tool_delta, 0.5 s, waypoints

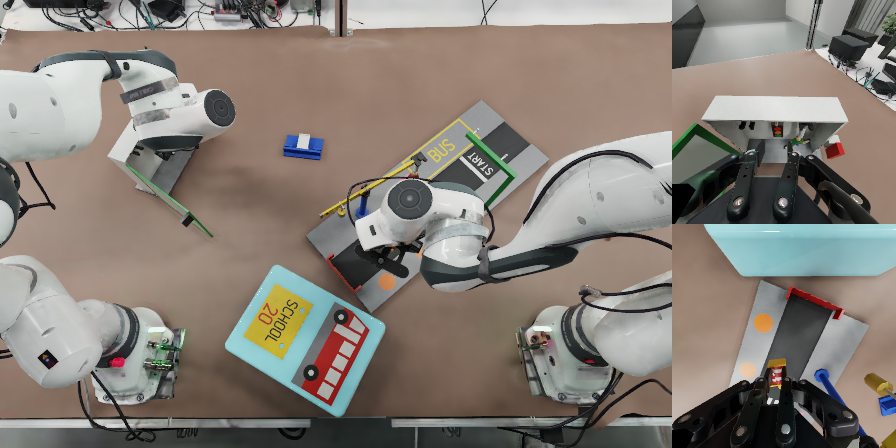R 130 938 293, 5 99 11, -88 -1 47, 16. L -448 883 551, -66 71 25, 36 0 93, 35. Camera 1045, -1 94 34, 100 1 0

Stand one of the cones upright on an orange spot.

R488498497495468483485 L500500500500500500501
